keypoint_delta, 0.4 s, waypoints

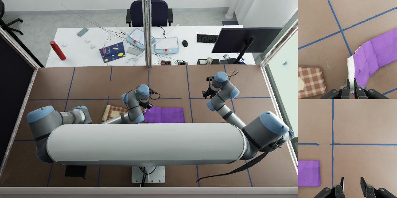R 469 1324 664, 0 100 0, 100 0 0, 43. L -57 1357 588, 0 100 0, 92 0 -39, 12. Camera 1544, -2 90 44, 100 2 0

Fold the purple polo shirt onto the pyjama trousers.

R500500500496500500505500500 L408448444489500507509500494
